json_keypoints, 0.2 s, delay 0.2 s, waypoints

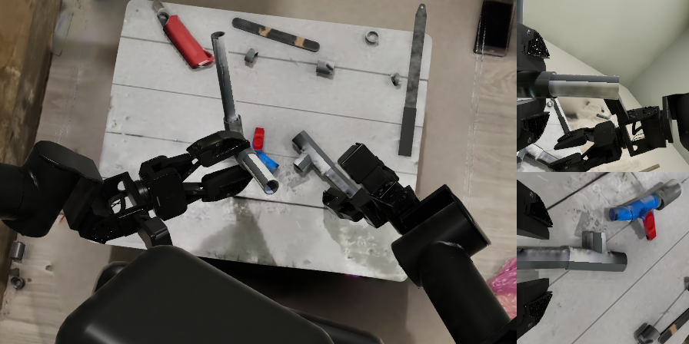R 381 -114 37, 26 43 -86, 87 -50 1, 47. L 341 58 242, 62 -76 -20, -63 -33 -71, 30. Camera 148 -17 1330, 16 4 -99, 27 -96 0
{"right": {"points": [350.0, -165.4, 141.1, 352.3, -96.9, 37.0, 410.6, -130.5, 38.0]}, "left": {"points": [266.4, 149.8, 265.5, 324.8, 50.3, 223.8, 356.3, 66.7, 259.3]}}

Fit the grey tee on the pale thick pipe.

{"right": {"points": [354.4, -161.9, 130.5, 355.2, -93.5, 26.1, 414.4, -128.1, 26.4]}, "left": {"points": [266.1, 149.9, 265.8, 334.2, 55.7, 234.3, 347.0, 62.4, 248.5]}}
